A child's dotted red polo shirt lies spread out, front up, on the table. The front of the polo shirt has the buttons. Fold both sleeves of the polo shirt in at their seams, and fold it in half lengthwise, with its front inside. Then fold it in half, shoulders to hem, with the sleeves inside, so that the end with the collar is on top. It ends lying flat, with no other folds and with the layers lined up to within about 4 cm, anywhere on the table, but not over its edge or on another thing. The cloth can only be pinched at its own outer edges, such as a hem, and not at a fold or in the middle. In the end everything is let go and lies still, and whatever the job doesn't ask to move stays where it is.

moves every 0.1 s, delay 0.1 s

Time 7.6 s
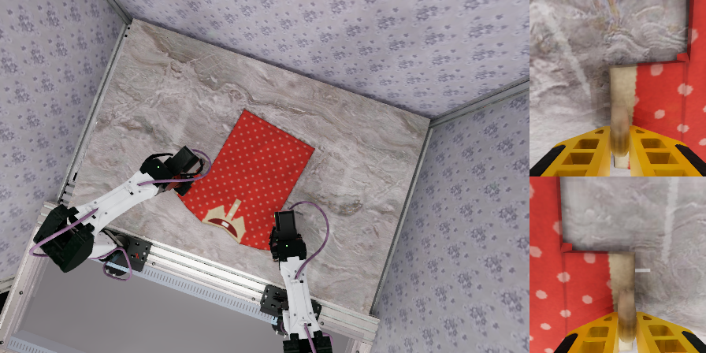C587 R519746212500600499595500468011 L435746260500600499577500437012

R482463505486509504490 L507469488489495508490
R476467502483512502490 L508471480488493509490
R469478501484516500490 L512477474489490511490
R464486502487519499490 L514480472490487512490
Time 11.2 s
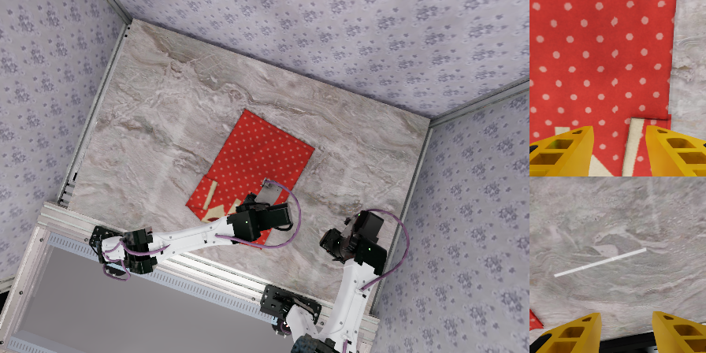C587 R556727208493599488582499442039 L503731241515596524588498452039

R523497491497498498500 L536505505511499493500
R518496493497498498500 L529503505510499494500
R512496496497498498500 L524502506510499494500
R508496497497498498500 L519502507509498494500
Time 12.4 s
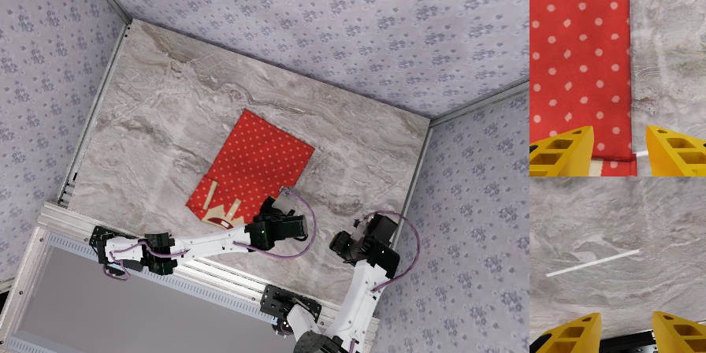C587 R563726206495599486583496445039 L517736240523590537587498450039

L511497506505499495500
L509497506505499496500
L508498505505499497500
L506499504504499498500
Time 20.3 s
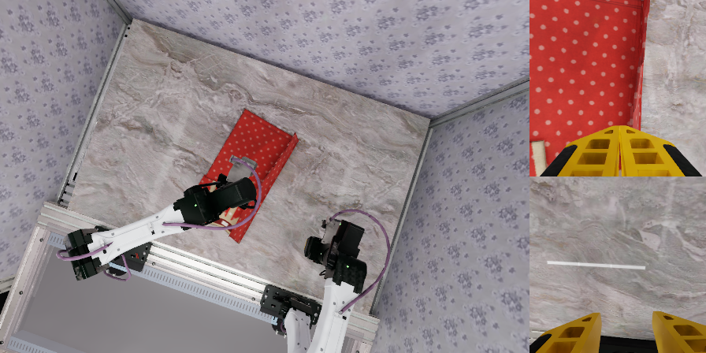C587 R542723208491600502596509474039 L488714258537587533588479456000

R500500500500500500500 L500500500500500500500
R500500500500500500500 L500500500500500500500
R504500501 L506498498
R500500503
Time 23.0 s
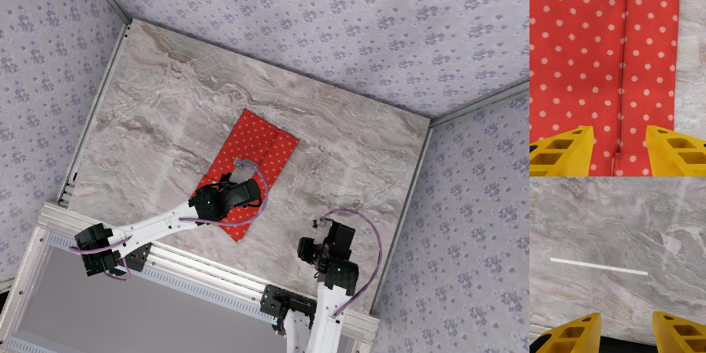C587 R538723209489599505597512480039 L487728259525590536589494454039

L510507502506503500500
L509507502505503500500
L508508501505503501500
L508509501504503501500
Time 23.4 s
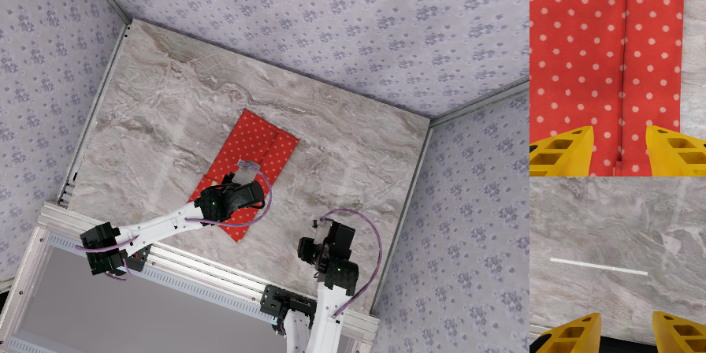C587 R538723209489599505597512480039 L488731259523589539588497453039

L508509501504503501500
L508508501504503500500
L508504501504502499500
L508501501504502498500
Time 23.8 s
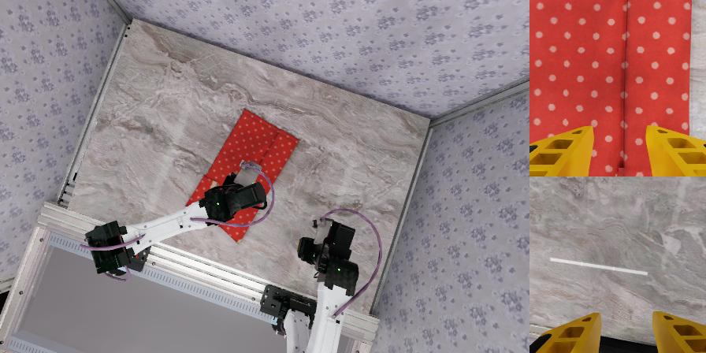C587 R538723209489599505597512480039 L488734259521589540588501452039

L507500501503502498500
L506501500502502498500
L505501500502502499500
L505501500502502499500
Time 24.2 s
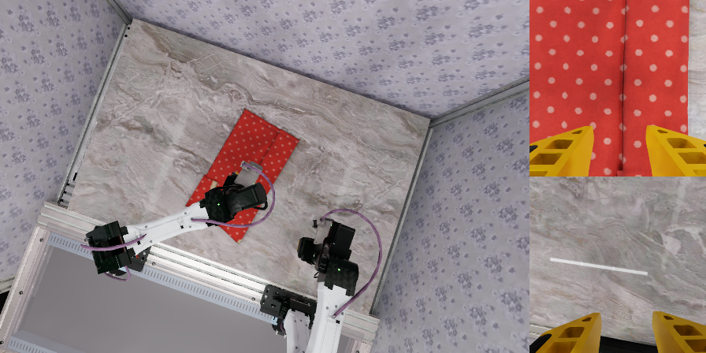C587 R538723209489599505597512480039 L489734259522588541588501452039

L504502500
L503502500
L501502500
L499502500
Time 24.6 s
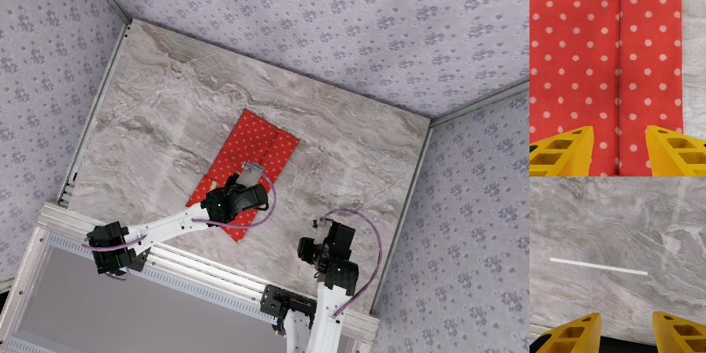C587 R538723209489599505597512480039 L491734260523588542587501451039

L498502499
L498502499
L498502499
L498502499
L498502499
L498502499
L498502499
L498511497
L499518496
L499517497
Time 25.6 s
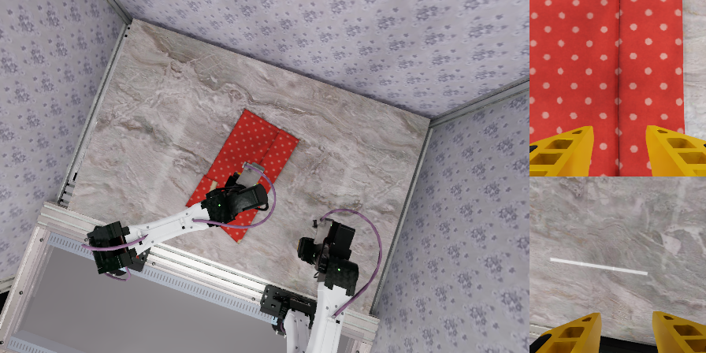C587 R538723209489599505597512480039 L490735259523588542587501450039

L502517499
L503513501
L504513501
L503512501
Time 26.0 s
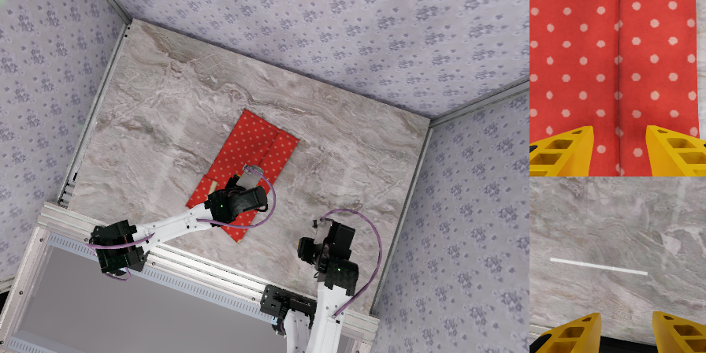C587 R538723209489599505597512480039 L490741258522588542586502450039

L503509501
L503507501
L502507501
L502508501
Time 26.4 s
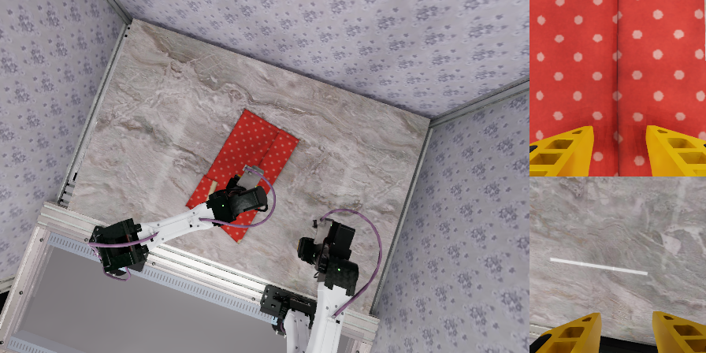C587 R538723209489599505597512480039 L490744258522588542586502450039

L501510500
L502507501
L502504501
L502500501
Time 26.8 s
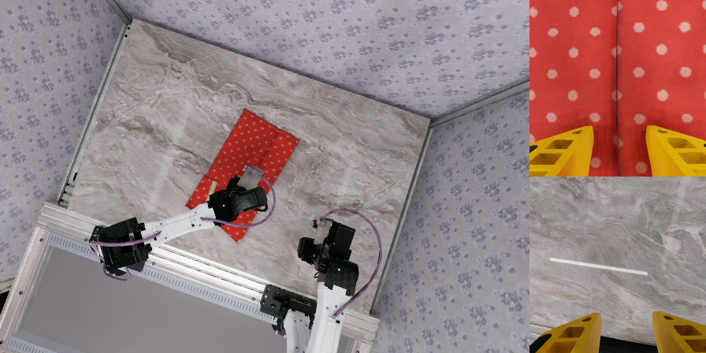C587 R538723209489599505597512480039 L490747258522588542586502450039

L502499501
hold
hold
hold
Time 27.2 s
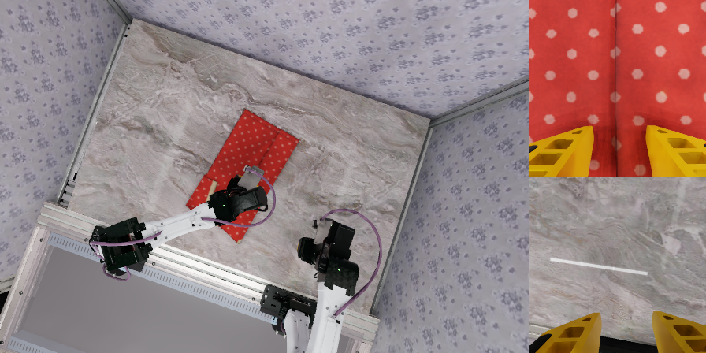C587 R538723209489599505597512480039 L490747258523588542586502450039

hold
hold
hold
L500500500500500500460
L500500500500500500460
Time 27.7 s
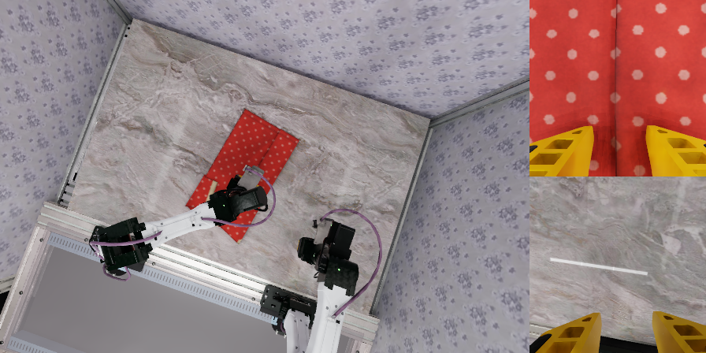C587 R538723209489599505597512480039 L490747258523588542587501450028

L500500500500500500483
L500500500500500500489
L500500500500500500489
L500500500500500500489
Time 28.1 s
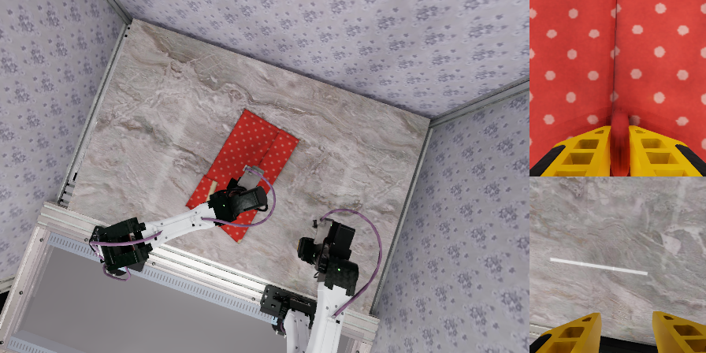C587 R538723209489599505597512480039 L490747258523588542587501450012

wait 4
L500491500
L500482500
L507469496
L514456493
L522444489499500497490
L521442486498500497490
L510444488497499498490
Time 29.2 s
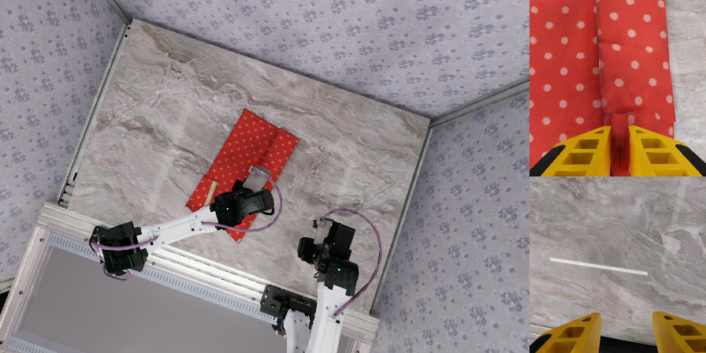C587 R538723209489599505597512480039 L497736256526586543586498450012

L500444491496499499490
L483448501495499500490
L470448508495500499490
L459453512495500498490
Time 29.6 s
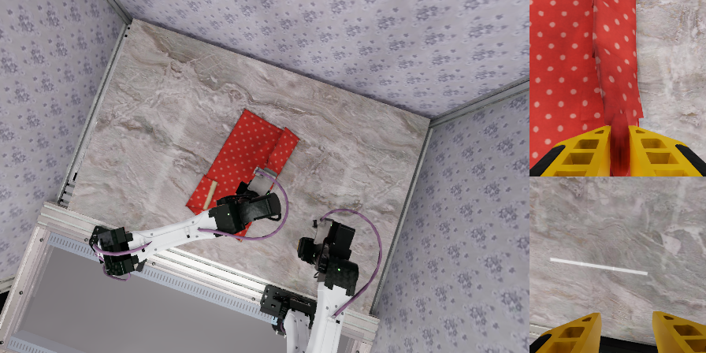C587 R538723209489599505597512480039 L500725255528587542587496450012

L454455519496500496490
L459466516497502497490
L461480514497503497490
L462490512496505497490
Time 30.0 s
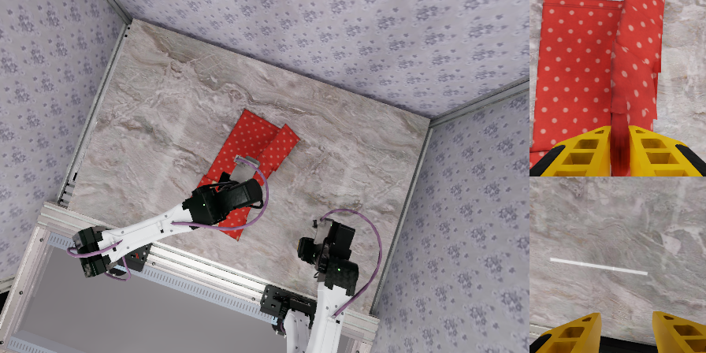C587 R538723209489599505597512480039 L488716261528587541588493454012

L469491510497505496490
L473490515499504493490
L477491516500505490490
L481491513500505490490
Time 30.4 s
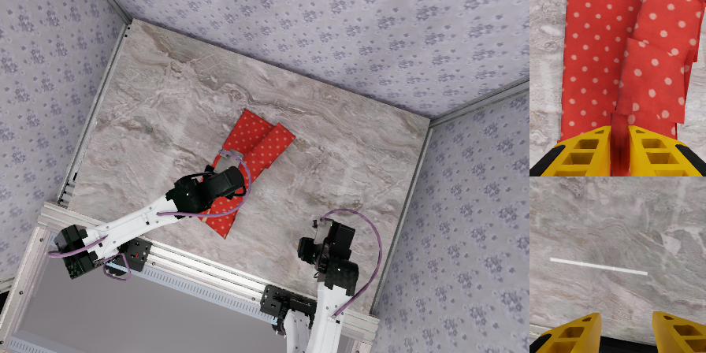C587 R538723209489599505597512480039 L476721266525589537589494454012

L482495514500505490490
L484499514501505489490
L487498511501505490490
L488503512501505490490
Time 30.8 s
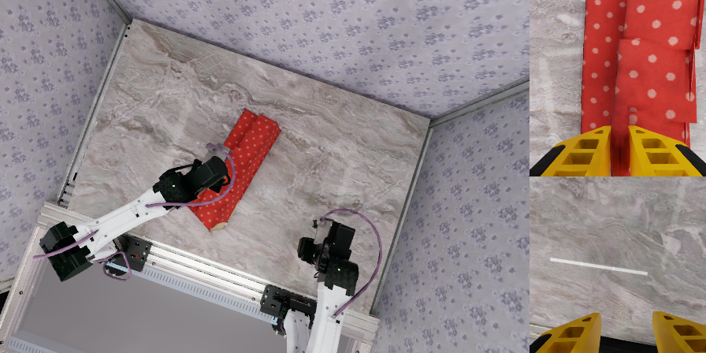C587 R538723209489599505597512480039 L467727270526590535589492455012

L494503512502505488490
L495502510502505488490
L498501509502505489490
L503496509503505489490
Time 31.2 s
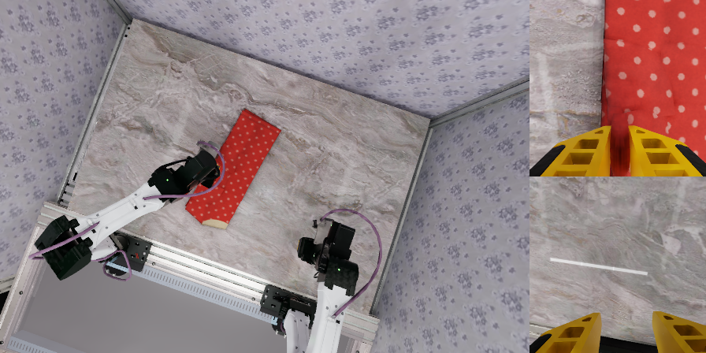C587 R538723209489599505597512480039 L460736272528590534589490455012

L505496508503505490490
L504496507503504492490
L504496506502504493490
L504497505501504494490
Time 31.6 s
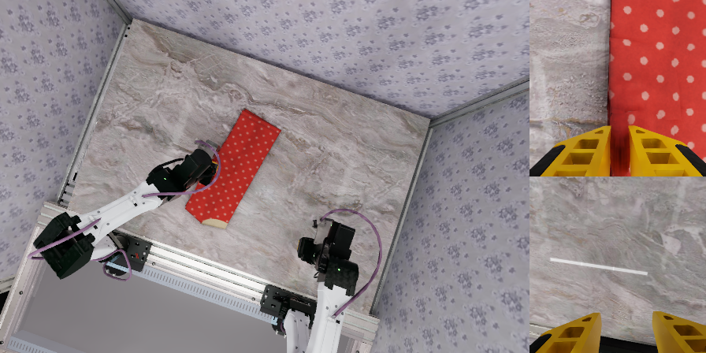C587 R538723209489599505597512480039 L459739274531588535588487454012

L503499504501504495490
L502501503501503496490
L501504502500503496490
L501505502500503497490
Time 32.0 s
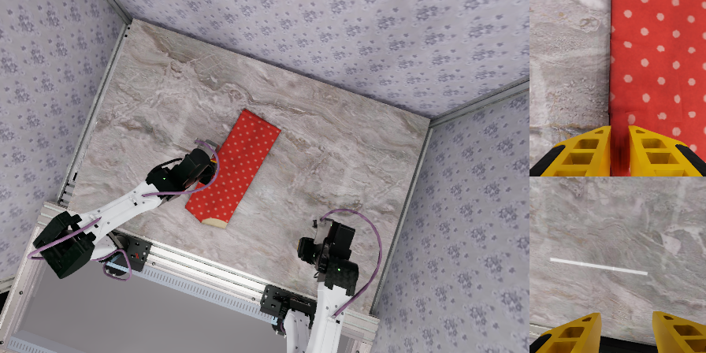C587 R538723209489599505597512480039 L459740275533587536587486453012

L501504502500503497490
L502501502500503497490
L503498502500503497490
L503497502500503497490
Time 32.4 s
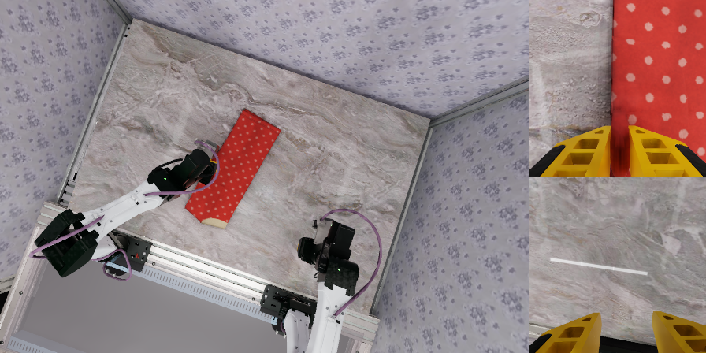C587 R538723209489599505597512480039 L459742275533587536587486453012

L502497501499503497490
L502497501499503497490
L502497501499502497490
L502497500
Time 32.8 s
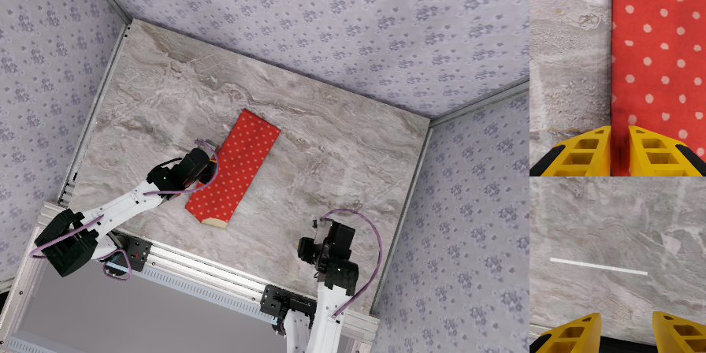C587 R538723209489599505597512480039 L459742275535587536587485452012

L502498499
L501498499
hold
L500498500
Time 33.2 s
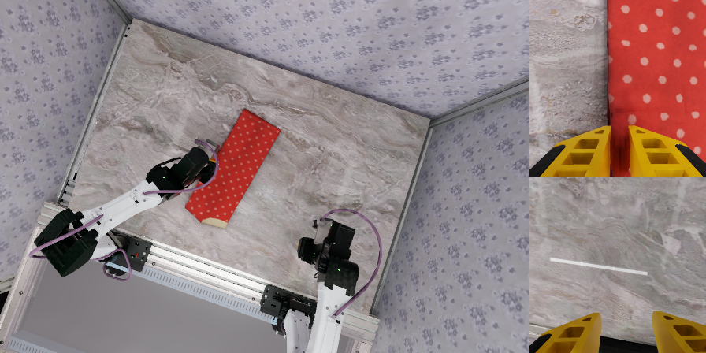C587 R538723209489599505597512480039 L460742275536587535586483451012

L500498501
L500498501
L499498501
L500498501
L500498501
L500498501
L500498500
R493499501502497501500 L500497500501500500529
R486498503504493502500 L500497500501500500529
R474497505508488504500 L499496500501500500522
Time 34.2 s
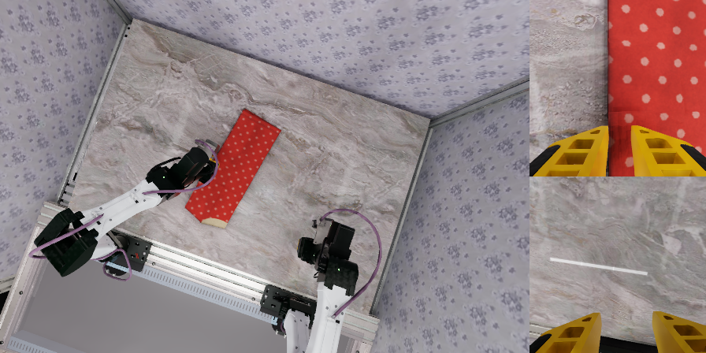C587 R537723209489599505597512481039 L459742275536587534586483451028

R465495506511484505500 L499495499
R457495507515481507500 L491483497
R451496508516479508500 L483471494
R454499509515481509500 L472466498
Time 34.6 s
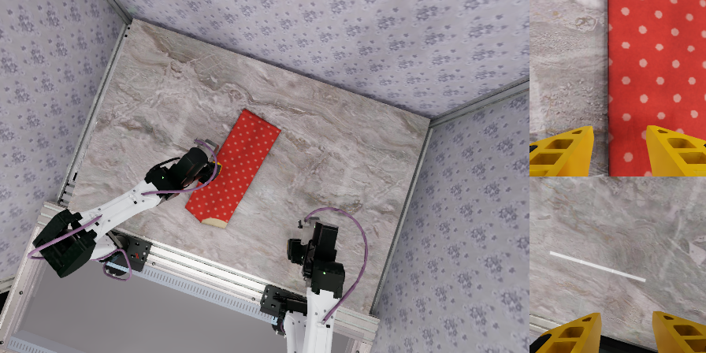C587 R528721210486599509599514497039 L459740275537586536586483451039

R458500510514483509500 L463469501
R463500510513485509500 L458479501496501504500
R472499508511489507500 L467493495494502506500
R472499509511489507500 L469496495494504505500
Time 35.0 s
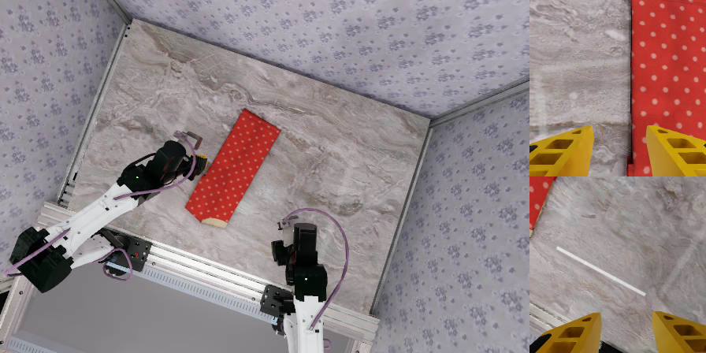C587 R516722212479597515597519516039 L449727280539583541587482454039

R470499509511489507500 L468495498494505504500
R464500508512487508500 L461489505495504503500
R471499507511490508500 L470490502496503503500
R471499508511490508500 L474489502497505502500
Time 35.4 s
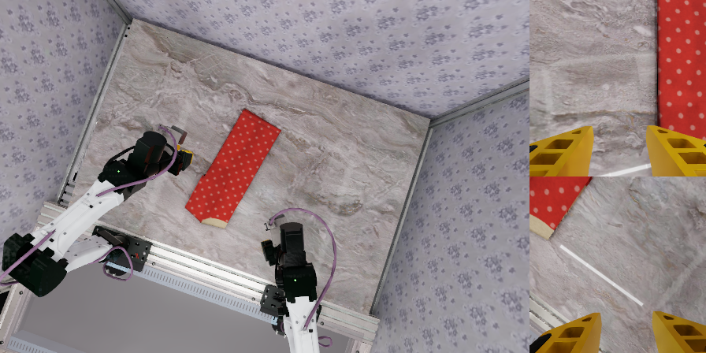C587 R509722213475595519594520529039 L438725283536585539588484455039

R469499509512489509500 L474488505497505501500
R463500509512487509500 L468484511497505500500
R470499508510490509500 L476483509499504500500
R466499510512488509500 L479483507499505500500
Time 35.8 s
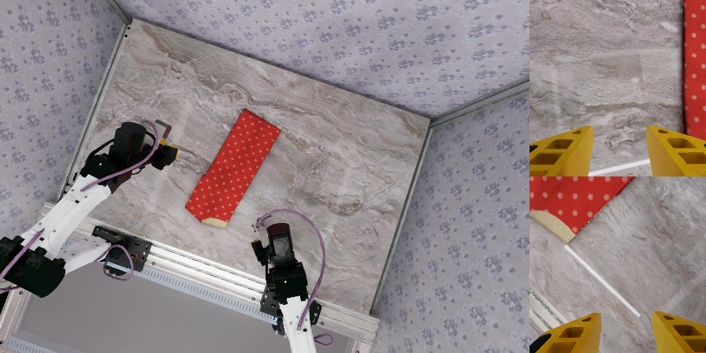C587 R501723214469593522589520540039 L427723287534586538588484456039

R459501511513486510500 L478485505498506499500
R462502508511487509500 L482486504498505499500
R459503510512485510500 L489488502498504499500
R457504513513484510500 L502492496498505499500
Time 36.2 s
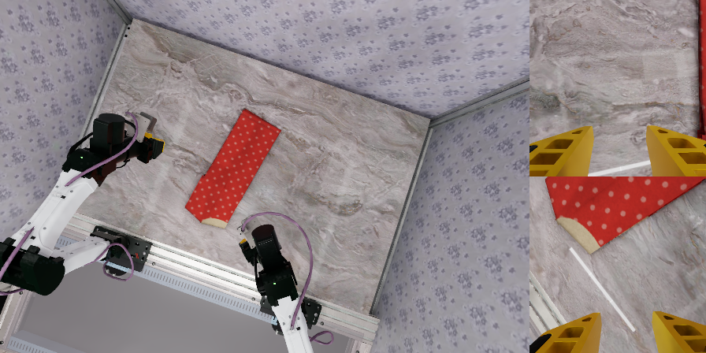C587 R491724216462589526582520553039 L418721291534586538588485455039

R463505510511486509500 L506493494498505499500
R460505510512484510500 L506494495498504499500
R457504512514482510500 L506493495498503499500
R464503509512484509500 L506493495498503499500
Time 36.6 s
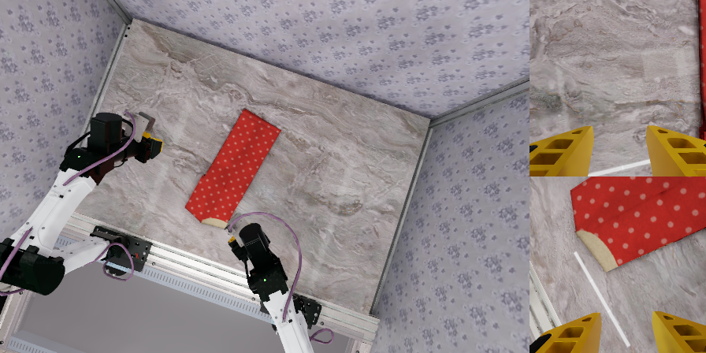C587 R482726218455585527575519564039 L418720291535586537587485453039

R461504509513482510500 L505494496
R459504510515480511500 L503496497
R453506509516477511500 L503499498
R455506507516477511500 L502499499
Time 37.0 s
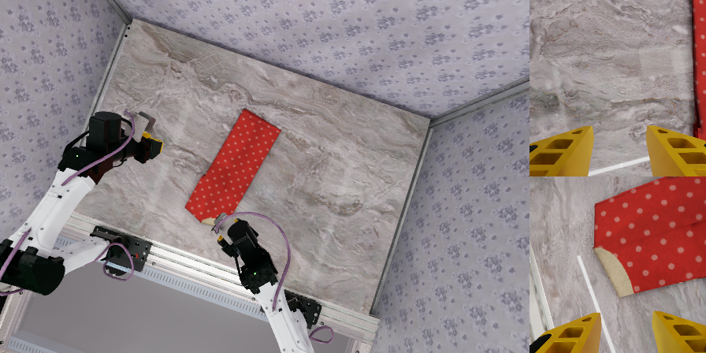C587 R472729221447581527563516576039 L419719290536586535586483452039

R464501507515481510500
R469499507514482510500
R472499505513483510500
R474500503512484509500
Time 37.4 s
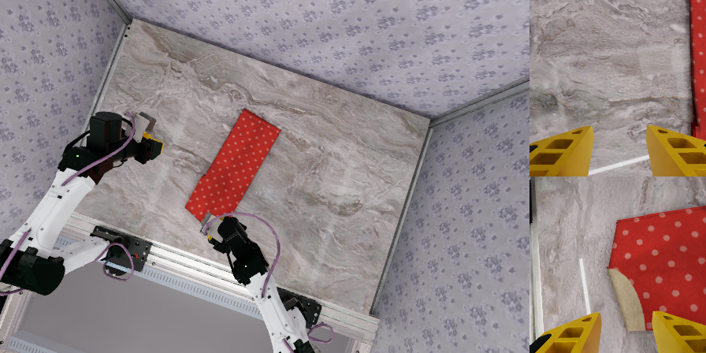C587 R463732223440576525550511586039 L419719290537586535586483452039

R476498502511485509500
R480497500509487508500
R483497500508488508500
R483498499508488508500
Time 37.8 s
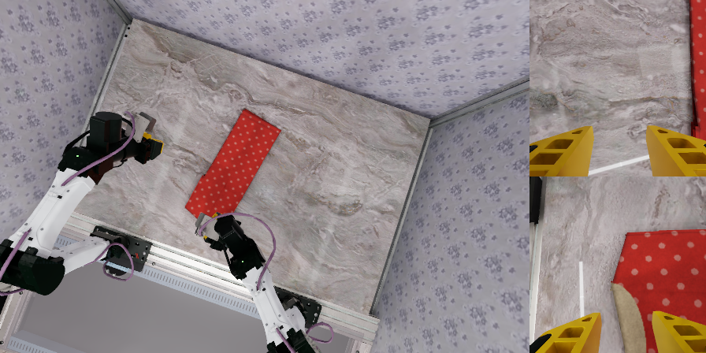C587 R458734224436573524542507591039 L419719290537586535586483452039

R482498499508488508500
R482498499508488507500
R484497498507489507500
R487495498506491507500
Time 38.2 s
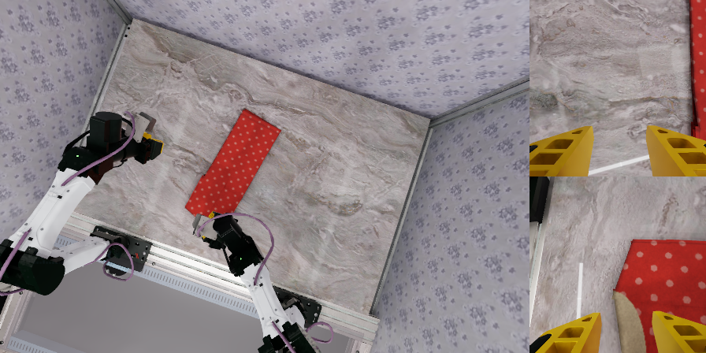C587 R456735224433571522536505593039 L419719290537586535586483452039

R489494499506493507500
R490494499505494506500
R491495498504494505500
R492496497504494505500
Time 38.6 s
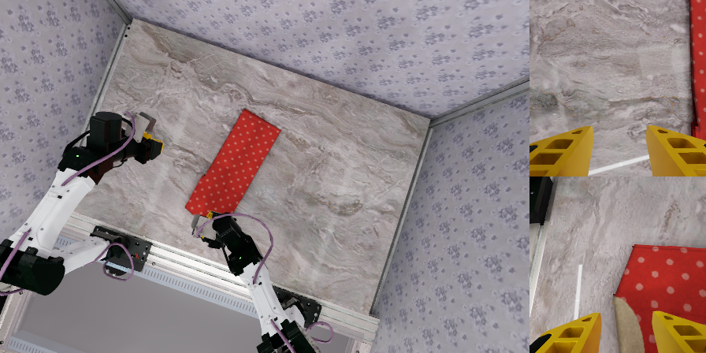C587 R455735225431569522534503594039 L419719290537586535586483452039

R494497497503495504500
R496498497502497503500
R498500498
hold
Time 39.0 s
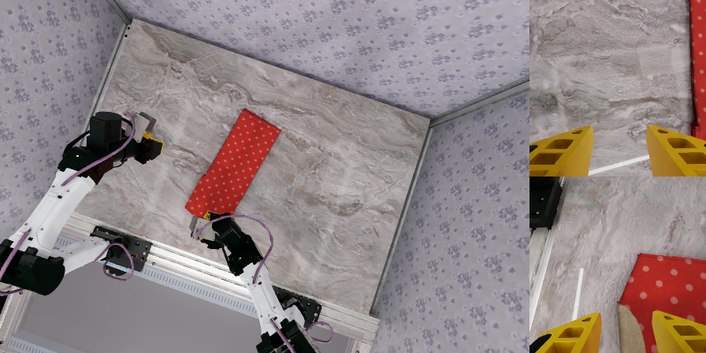C587 R453734224428566521530502596039 L419719290537586535586483452039

hold
hold
R502501499
R501501500
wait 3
R503509500
R505517499
R505517499500500500500
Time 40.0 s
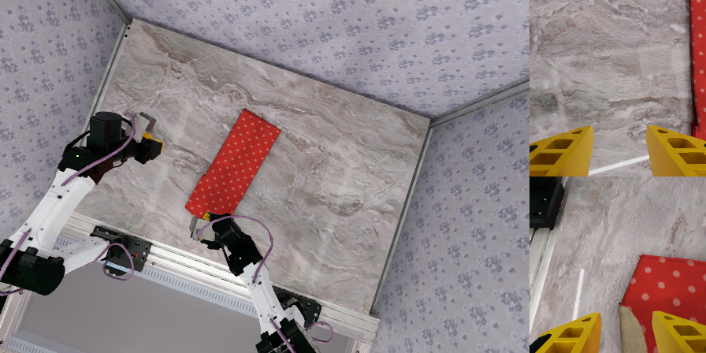C587 R453735223427565521529502596039 L419719290537586535586483452039

R504516502
R501510505502499502500
R500509505503499502500
R501509505502499502500
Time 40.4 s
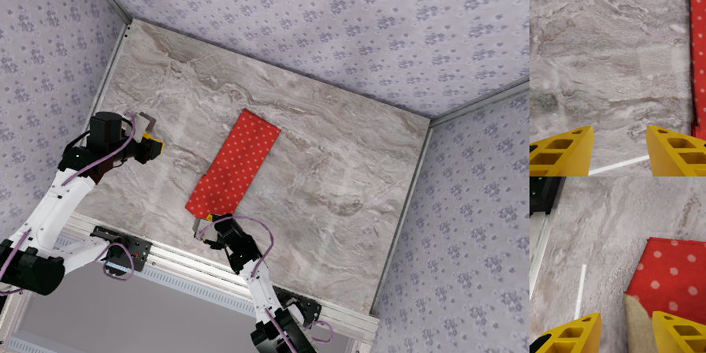C587 R454741222428567519528503596039 L419719290537586535586483452039

R501506505502500502500
R501505505502500502500
R501505505502500502500
R501506504
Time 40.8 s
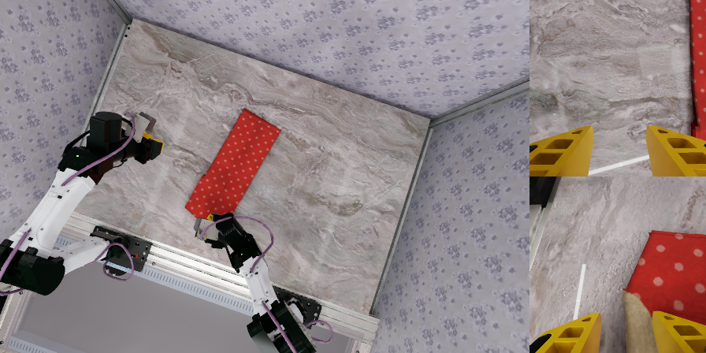C587 R454744222428567519527503596039 L419719290537586535586483452039

R501507504
R501503504
R501500504
R501498504
